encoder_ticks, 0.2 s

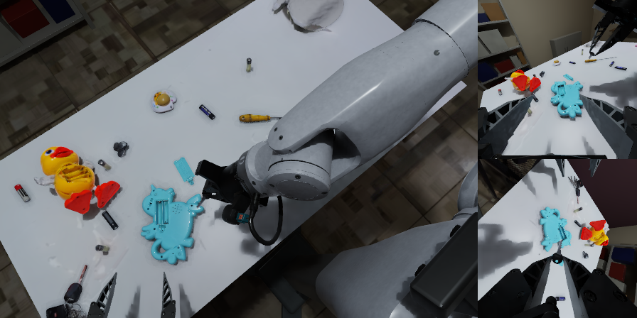R joints 44 -72 -27 -119 72 35 14, 335 122 165, 36 44 -82, 75 40 54, 18. L joints -14 45 16 -129 -52 14 -47, 300 317 149, 72 -52 -46, -65 -74 -16, 83. Camera 211 157 747, 23 -20 -95, -66 -75 0
2554,1226,1743,689,2863,2444,2211,18,1892,2563,2234,577,1455,2202,1512,83

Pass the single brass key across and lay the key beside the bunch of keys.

2554,1226,1743,689,2863,2444,2211,6,1758,2431,2360,561,1566,2080,1493,83
